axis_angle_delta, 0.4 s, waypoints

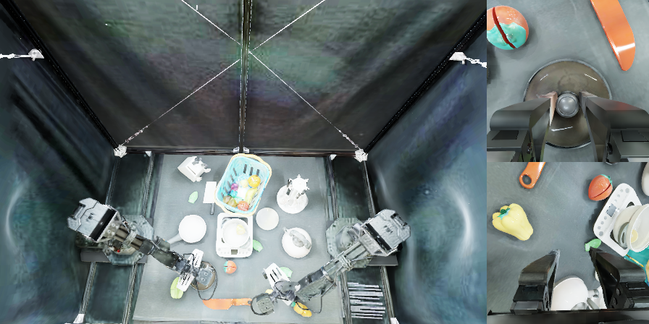R -142 -107 110, 24 41 -88, 72 53 44, 41. L -139 147 29, -19 -44 -88, -92 39 1, 24. Camera -211 11 1255, 43 -2 -90, 1 -100 2

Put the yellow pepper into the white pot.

right position: -4.7 -3.3 -2.6; rotation: -0.01 -0.05 1.00 30.6; gripper: 4.0
left position: 0.0 0.0 0.0; gripper: 1.4
